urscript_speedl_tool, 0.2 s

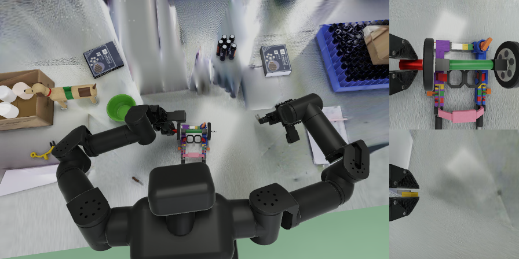R 323 1138 396, -21 96 20, -91 -11 -40, 14. L -114 1116 341, 27 96 0, -1 0 -100, 18. Camera 1224, -1 96 30, 100 1 0

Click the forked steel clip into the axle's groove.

speedl(in_tool([-0.020, 0.089, -0.047, -0.47, -0.10, 0.90]), a=5) # right
rq_move(255) # right
speedl(in_tool([0.000, 0.000, 0.000, 0.00, 0.00, 0.00]), a=5) # left
rq_move(255) # left
